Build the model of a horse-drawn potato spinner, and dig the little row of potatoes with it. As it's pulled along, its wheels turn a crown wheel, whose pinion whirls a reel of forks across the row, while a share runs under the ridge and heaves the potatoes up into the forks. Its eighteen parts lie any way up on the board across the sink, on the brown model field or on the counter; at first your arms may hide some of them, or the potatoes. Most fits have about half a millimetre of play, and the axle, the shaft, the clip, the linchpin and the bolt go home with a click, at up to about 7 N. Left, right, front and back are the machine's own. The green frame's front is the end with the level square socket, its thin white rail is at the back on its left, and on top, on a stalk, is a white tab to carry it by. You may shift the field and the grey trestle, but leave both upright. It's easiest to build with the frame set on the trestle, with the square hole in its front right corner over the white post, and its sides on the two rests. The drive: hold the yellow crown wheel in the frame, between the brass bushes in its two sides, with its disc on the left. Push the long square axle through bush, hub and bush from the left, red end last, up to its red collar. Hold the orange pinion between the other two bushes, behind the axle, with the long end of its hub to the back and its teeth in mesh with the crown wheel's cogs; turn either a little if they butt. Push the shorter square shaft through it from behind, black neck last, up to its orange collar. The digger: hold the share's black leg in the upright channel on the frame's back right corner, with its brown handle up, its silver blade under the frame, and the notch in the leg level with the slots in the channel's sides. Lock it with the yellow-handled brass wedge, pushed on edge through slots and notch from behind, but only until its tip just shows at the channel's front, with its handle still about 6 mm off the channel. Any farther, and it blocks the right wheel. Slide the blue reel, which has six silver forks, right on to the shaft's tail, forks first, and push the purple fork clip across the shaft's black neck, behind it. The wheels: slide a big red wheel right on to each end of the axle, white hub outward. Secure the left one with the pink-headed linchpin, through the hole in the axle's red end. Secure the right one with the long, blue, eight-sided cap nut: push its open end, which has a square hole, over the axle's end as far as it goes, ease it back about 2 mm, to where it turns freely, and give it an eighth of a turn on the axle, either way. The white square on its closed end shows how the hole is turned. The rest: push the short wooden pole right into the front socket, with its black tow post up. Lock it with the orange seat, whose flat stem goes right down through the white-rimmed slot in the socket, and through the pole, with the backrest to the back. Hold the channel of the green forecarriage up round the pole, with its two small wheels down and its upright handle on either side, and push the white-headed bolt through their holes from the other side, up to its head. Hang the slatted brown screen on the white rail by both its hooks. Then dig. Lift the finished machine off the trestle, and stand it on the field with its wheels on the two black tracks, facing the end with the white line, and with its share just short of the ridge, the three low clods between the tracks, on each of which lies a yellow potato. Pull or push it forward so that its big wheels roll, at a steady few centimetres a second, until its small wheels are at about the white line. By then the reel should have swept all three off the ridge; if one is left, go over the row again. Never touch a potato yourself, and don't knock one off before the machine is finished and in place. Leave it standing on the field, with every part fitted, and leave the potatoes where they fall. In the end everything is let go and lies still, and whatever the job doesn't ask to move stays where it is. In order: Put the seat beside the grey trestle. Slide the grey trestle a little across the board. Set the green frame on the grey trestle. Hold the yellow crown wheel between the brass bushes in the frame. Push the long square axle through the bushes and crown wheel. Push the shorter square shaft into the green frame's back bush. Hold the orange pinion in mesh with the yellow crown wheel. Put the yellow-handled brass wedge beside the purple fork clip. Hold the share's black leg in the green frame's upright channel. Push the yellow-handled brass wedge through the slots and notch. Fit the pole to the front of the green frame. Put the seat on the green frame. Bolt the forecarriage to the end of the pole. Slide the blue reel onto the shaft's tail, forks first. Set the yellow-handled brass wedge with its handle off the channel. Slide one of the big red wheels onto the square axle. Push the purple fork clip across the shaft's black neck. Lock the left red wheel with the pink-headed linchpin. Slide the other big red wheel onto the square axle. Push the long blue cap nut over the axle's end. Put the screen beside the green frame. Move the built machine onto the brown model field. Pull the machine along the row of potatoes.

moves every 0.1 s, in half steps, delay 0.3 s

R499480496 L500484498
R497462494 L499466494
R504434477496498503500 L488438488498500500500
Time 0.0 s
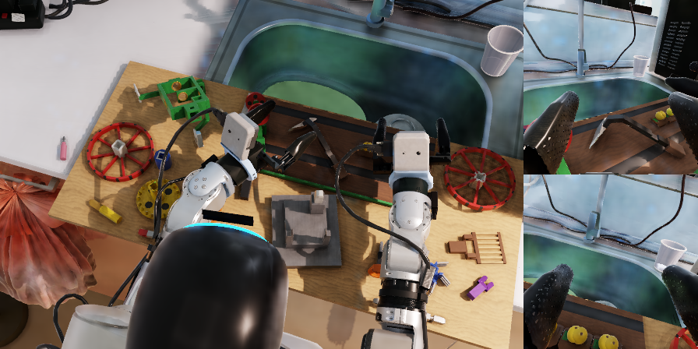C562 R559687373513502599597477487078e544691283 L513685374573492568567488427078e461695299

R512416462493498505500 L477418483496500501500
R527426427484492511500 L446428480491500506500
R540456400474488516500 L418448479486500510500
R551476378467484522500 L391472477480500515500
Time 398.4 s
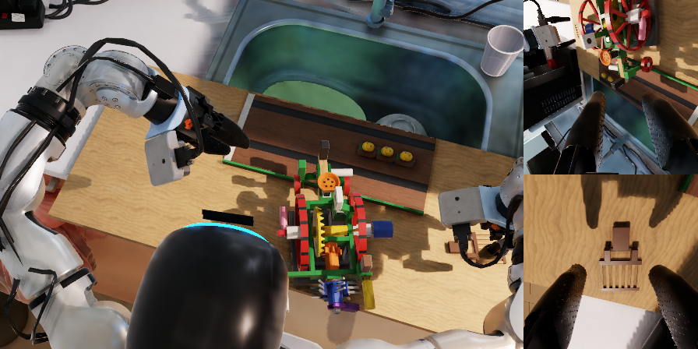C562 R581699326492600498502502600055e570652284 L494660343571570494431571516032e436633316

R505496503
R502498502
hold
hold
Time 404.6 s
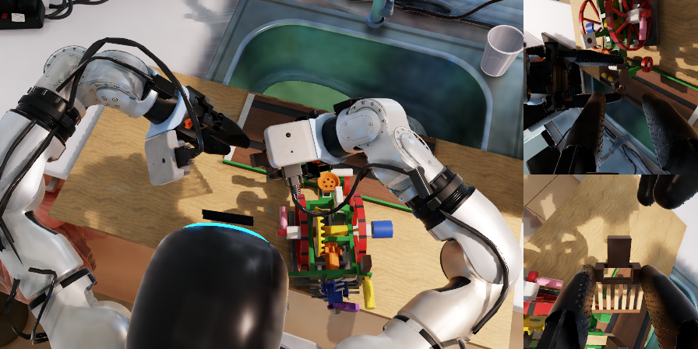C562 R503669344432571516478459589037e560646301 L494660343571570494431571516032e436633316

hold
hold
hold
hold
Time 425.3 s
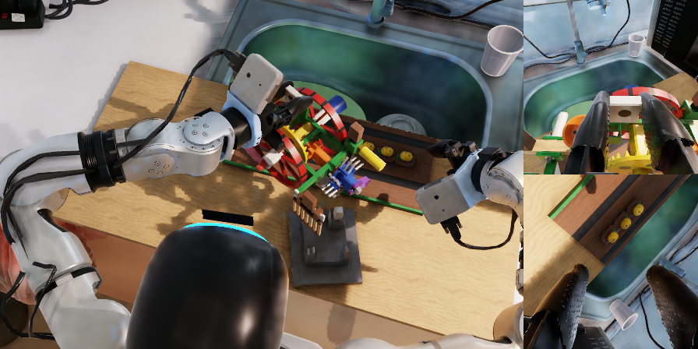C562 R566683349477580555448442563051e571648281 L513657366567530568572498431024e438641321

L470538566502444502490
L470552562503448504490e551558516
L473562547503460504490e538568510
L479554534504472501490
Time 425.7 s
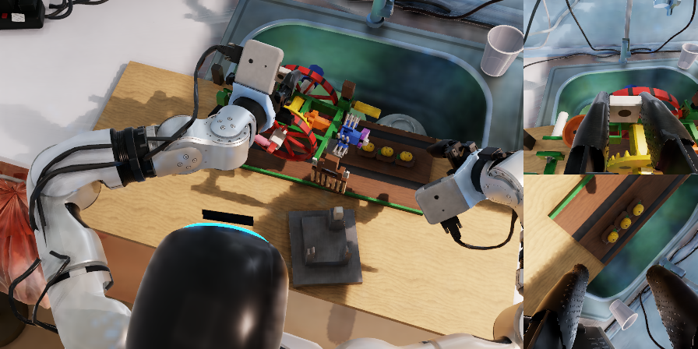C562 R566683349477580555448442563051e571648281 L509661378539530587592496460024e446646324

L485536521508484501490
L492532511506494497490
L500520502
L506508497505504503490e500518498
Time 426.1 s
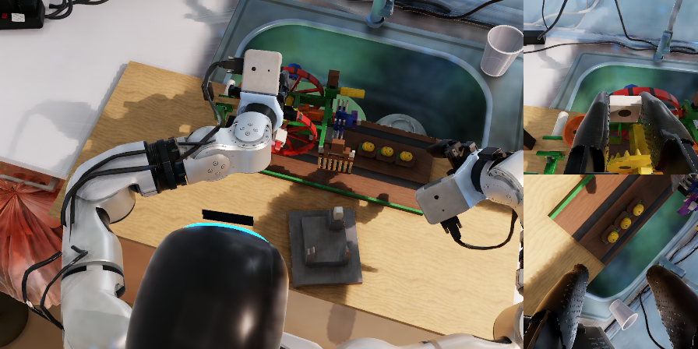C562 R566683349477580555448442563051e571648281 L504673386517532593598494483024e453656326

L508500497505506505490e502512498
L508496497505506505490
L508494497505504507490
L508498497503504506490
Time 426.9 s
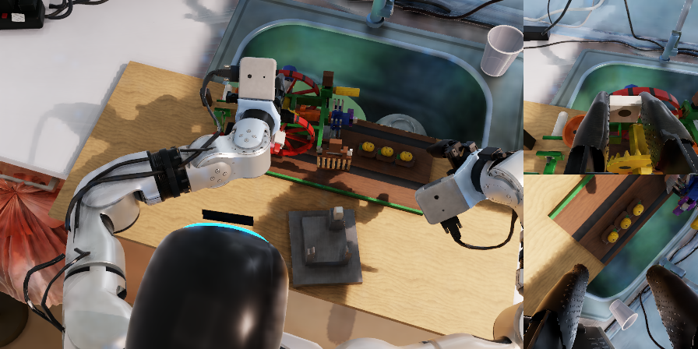C562 R566683349477580555448442563051e571648281 L503677387516530594599493486024e453661326

hold
hold
hold
L498502500
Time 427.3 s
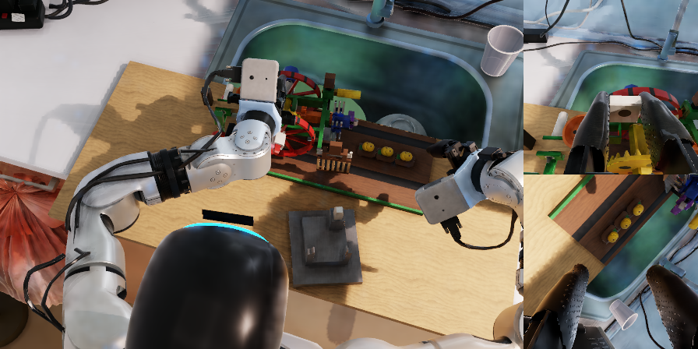C562 R566683349477580555448442563051e571648281 L504676387517530594599494484024e453661326

L498504500500500502490
L498510502503498504490
L496516503
L496514503
L496516501500498502490
L500518500
L500520500
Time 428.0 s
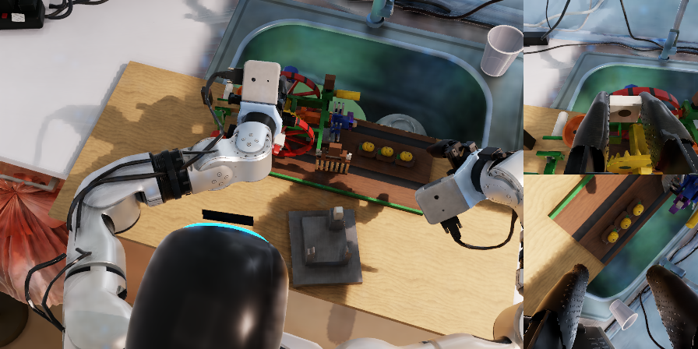C562 R566683349477580555448442563051e571648281 L504677387516528594599496484024e453661326

L500520500
L498514500
L498508500
L498508498
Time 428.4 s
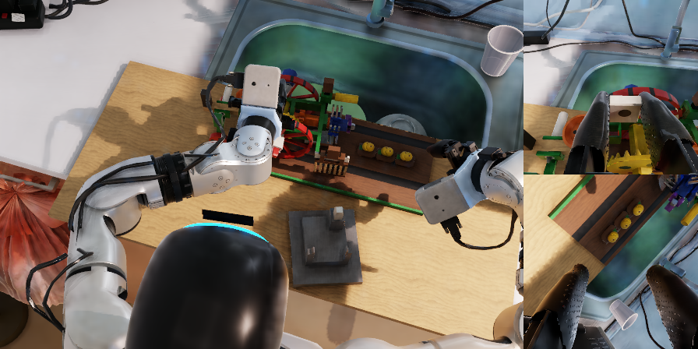C562 R566683349477580555448442563051e571648281 L504679387516528595599498484024e453662325

L498508498
L498508498
L498508500
L498508500
L498506500
L500506498
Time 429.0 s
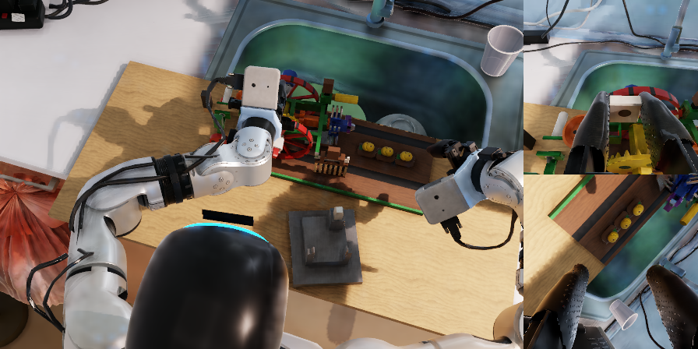C562 R566683349477580555448442563051e571648281 L504680387516528595599497484024e454663325

L500506498
L500506498
L500506500
L500504500
L500504500
L500504500
L500504500
L498504500
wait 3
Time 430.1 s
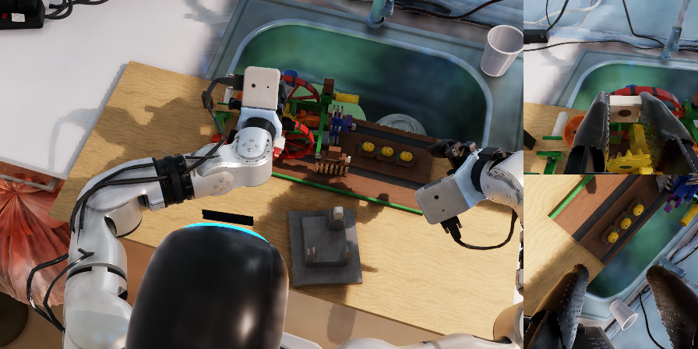C562 R566683349477580555448442563051e571648281 L504680387516528595599496484024e454663325

hold
hold
L500502498500500500520
L500502498500500500520
L500502500500500500515
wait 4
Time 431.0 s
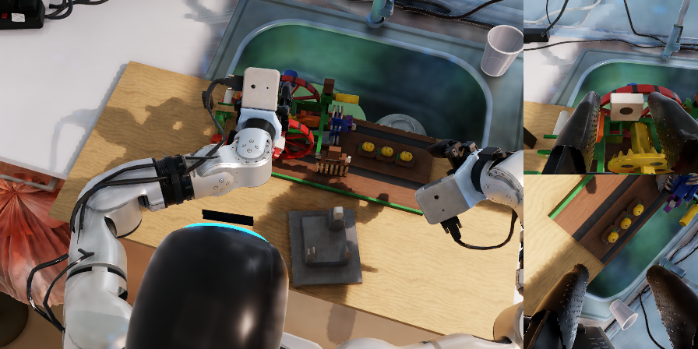C562 R566683349477580555448442563051e571648281 L504681387516528595599497485042e453663325

L498494490
L497490482
L494482464500504500500
L492478451498506498500
R481494507503496493500 L474470452498520498500
R462490514506492487500 L463466457497534496500
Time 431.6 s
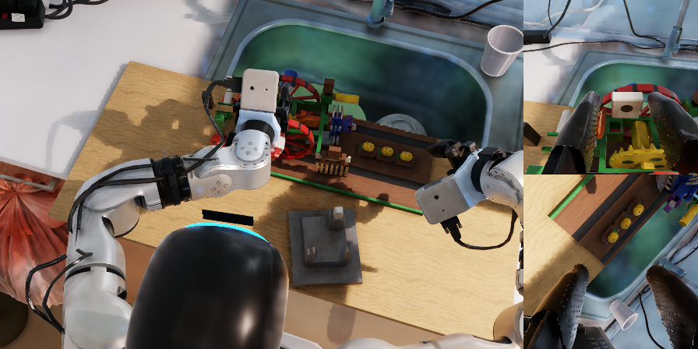C562 R566683349477580555448442563051e571648281 L503679385516527595599497485042e451662325

R424478529511486470500 L441464471496550499500
R397468541515480457500 L437464474495566497500
R374466549520476448500 L420470485495570497500e399460417
R373470551521476444500 L419478489495572497500e431470426
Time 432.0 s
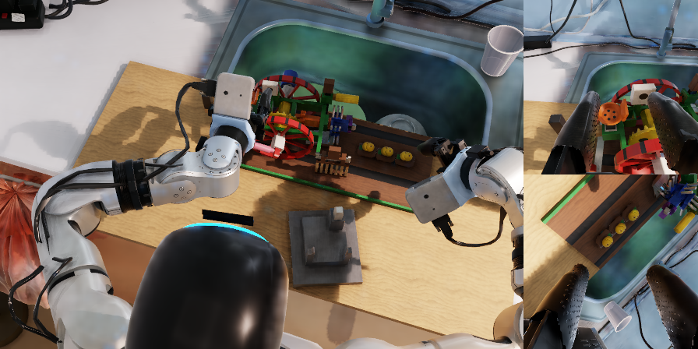C562 R563682350478580555445443561051e571648281 L496675380522527594597498477042e441659323

R375476553526478437494 L418478495499568496500
R380480556531480432494 L409474503501560496500
R384488560537482429500 L440486504500536498500
R387492563539484431500 L468492503500512498500
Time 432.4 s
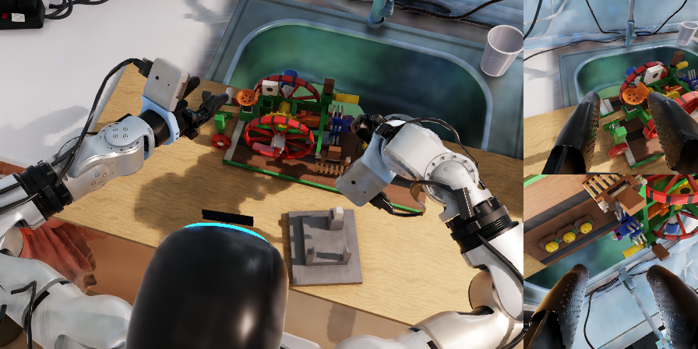C562 R538676360492578563419458542050e565649293 L480670377562529573577495437042e422651309

R395500564538486437500 L492494499
R403502563537488443500 L496496501
R446500543524494464500 L496496501
R486492525515500481500 L496496501
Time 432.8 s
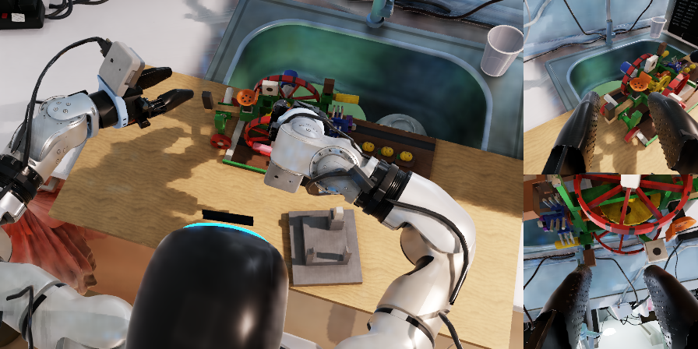C562 R513674370509563577403487522046e549649309 L472668377575529559563495422042e421650306

R508490511507502495500 L496496501
R497488505506498497500 L498496502
R494488503506498497500 L500496500
R494488503506498497500
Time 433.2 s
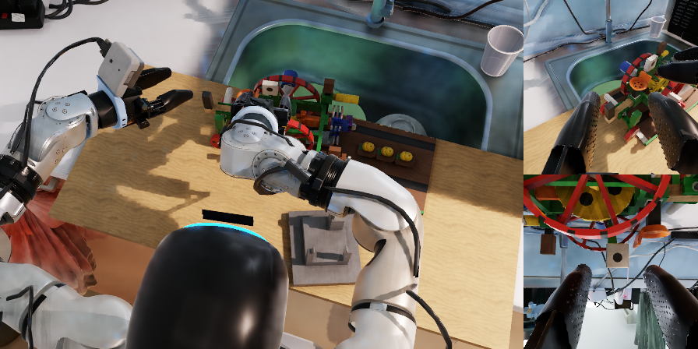C562 R504675376517552584402504518046e536650314 L471668377575529559563495422042e421650306

R496492501
R496494501
R496496501
hold
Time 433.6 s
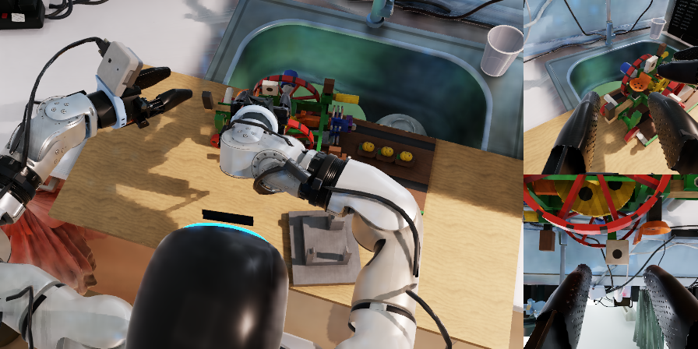C562 R504675376517551585402505517046e536649315 L471668377576528559563494422042e420650306

hold
hold
R501504504500500500494
R504506510500500502494
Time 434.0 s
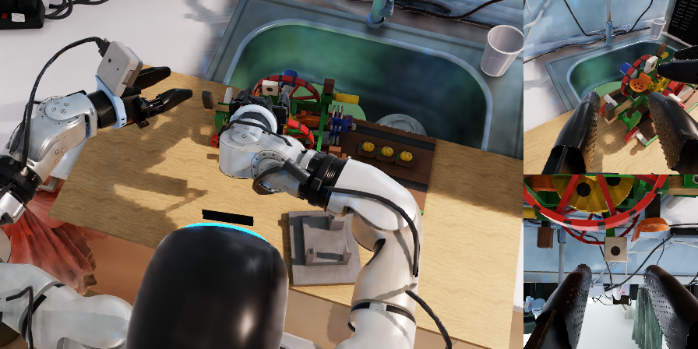C562 R503674376517550585402505517046e536649315 L471667377576528559563494422042e420650306

R505512519
R506516527
R508516521
R509516517
R507514515
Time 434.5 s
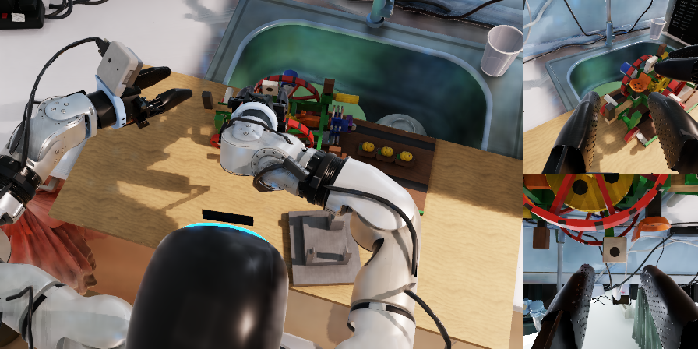C562 R504675379516549586401504516040e535649315 L471667377576528559563494422042e420650306

R507514517
R506514513
R506512513
R504512513
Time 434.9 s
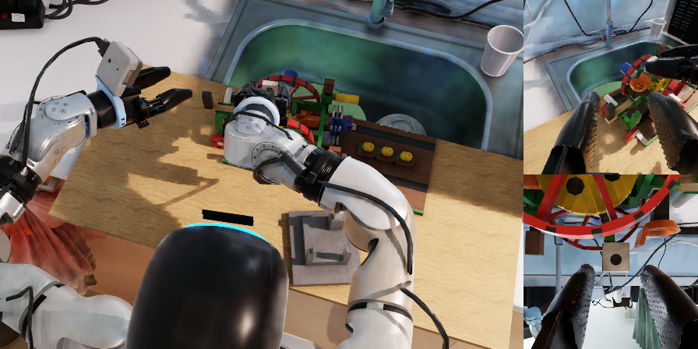C562 R504677382516549586401503517040e534650315 L471667377576528559563494422042e420650306

R504512513
R504510512
R505506507502502498460
R503502504502502500460
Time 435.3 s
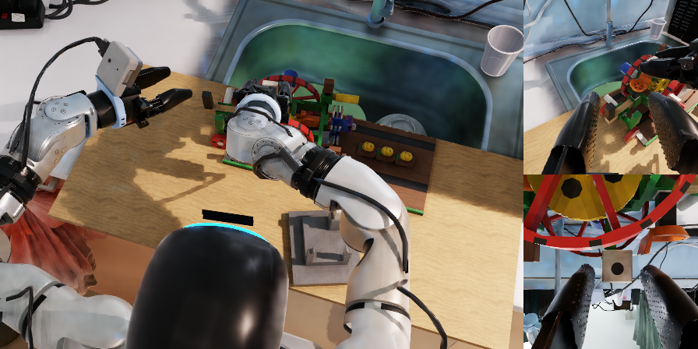C562 R505678384516550585401503517040e532651315 L471667377576528559563494422042e420650306

R502502500500500500475
R502502500500500500477
R504502499500500500477
R504502501500500500477
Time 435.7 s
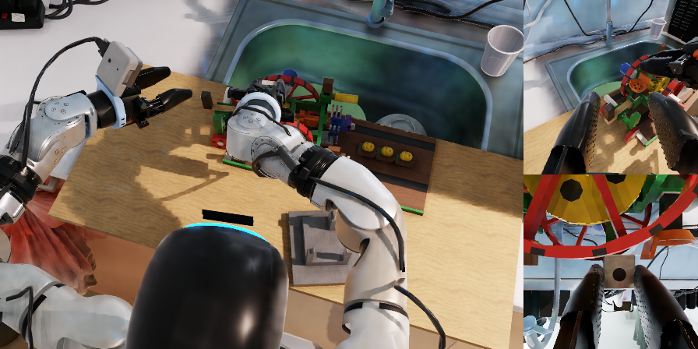C562 R505679385517549585402504517024e531651315 L471667377576528559563494422042e420650306

R504502501
hold
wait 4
R502496500
R500492500
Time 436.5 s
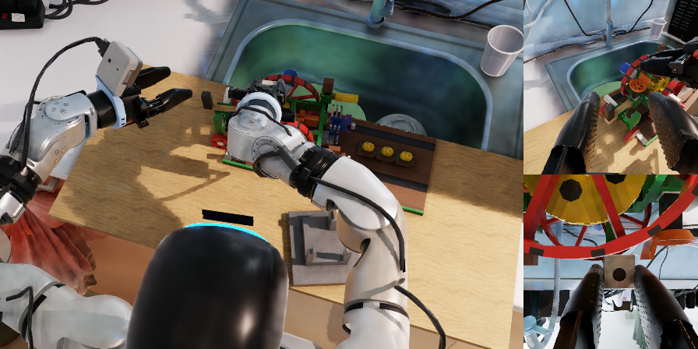C562 R505679385516549586401503517024e531651315 L471667377576528559563494422042e420650306

R500480502
R500466502498502502490
R503448504
R505432505501502506490
R523428502503504508490
R534438496503504508490
R553454487503504504490
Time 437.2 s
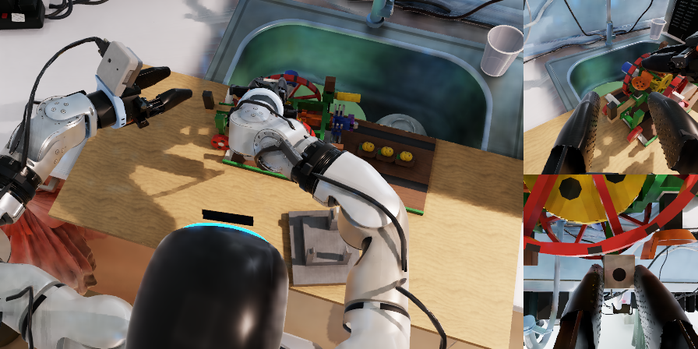C562 R506677385516552584401504516024e532649315 L471667377576528559563494422042e420650306

R556464483505504503490
R564474481505504503490
R566480481505504503490
R535476488507502505490
